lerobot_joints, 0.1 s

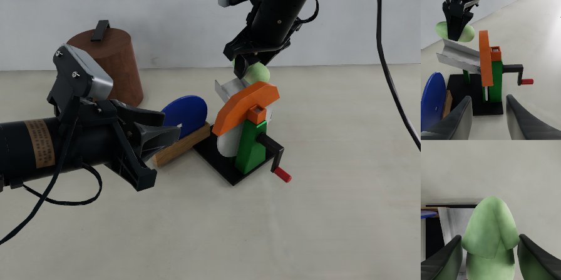R joints 21 124 -117 9 66 -21, 479 -80 164, 27 24 -93, 64 -77 -1, 49. L joints -30 77 -26 39 -30 -27, 276 54 197, 59 -72 -37, -77 -64 1, 29. Camera 8 -15 451, 69 2 -72, 1 -100 -1
{"right_j1.pos": 21.3, "right_j2.pos": 124.5, "right_j3.pos": -116.6, "right_j4.pos": 8.6, "right_j5.pos": 65.7, "right_j6.pos": -20.6, "right_grip.pos": 49, "left_j1.pos": -30.3, "left_j2.pos": 77.3, "left_j3.pos": -26.2, "left_j4.pos": 39.0, "left_j5.pos": -29.6, "left_j6.pos": -26.7, "left_grip.pos": 29}

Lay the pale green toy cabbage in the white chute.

{"right_j1.pos": 23.3, "right_j2.pos": 123.2, "right_j3.pos": -114.3, "right_j4.pos": 8.6, "right_j5.pos": 63.4, "right_j6.pos": -20.6, "right_grip.pos": 4, "left_j1.pos": -30.3, "left_j2.pos": 77.3, "left_j3.pos": -26.2, "left_j4.pos": 39.0, "left_j5.pos": -29.6, "left_j6.pos": -26.7, "left_grip.pos": 30}
